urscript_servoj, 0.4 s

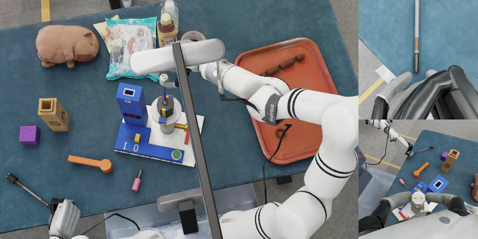R joints 113 -28 -13 -119 -28 18 24, 393 -11 397, -24 66 -72, 94 35 1, 20, tips 3 98 120, -13 117 149, -14 79 83, -30 81 74, -49 81 77. L joints 43 -109 -71 -69 32 -62 200, 197 377 38, 40 36 -84, 68 -73 0, 20, tips 3 94 119, 27 115 143, 27 71 84, 38 79 72, 51 86 60. Camera -53 46 1417, 31 -7 -95, -22 -98 0
servoj([1.9685, -0.4887, -0.2198, -2.0682, -0.4882, 0.3202, 0.4132]) # right
rq_move(206) # right
set_thumb([0.003, 0.098, 0.120]) # right
set_index([-0.013, 0.117, 0.149]) # right
set_middle([-0.014, 0.079, 0.083]) # right
set_ring([-0.030, 0.081, 0.074]) # right
set_little([-0.049, 0.081, 0.077]) # right
servoj([0.7536, -1.9085, -1.2445, -1.2085, 0.5511, -1.0896, 3.4969]) # left
rq_move(205) # left
set_thumb([0.003, 0.094, 0.119]) # left
set_index([0.027, 0.115, 0.143]) # left
set_middle([0.027, 0.071, 0.084]) # left
set_ring([0.038, 0.079, 0.072]) # left
set_little([0.051, 0.086, 0.060]) # left

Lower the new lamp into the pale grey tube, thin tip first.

servoj([1.9016, -0.6583, -0.2693, -2.1148, -0.4894, 0.5467, 0.3659]) # right
rq_move(255) # right
set_thumb([0.002, 0.097, 0.121]) # right
rq_move(190) # left
set_thumb([0.003, 0.094, 0.118]) # left
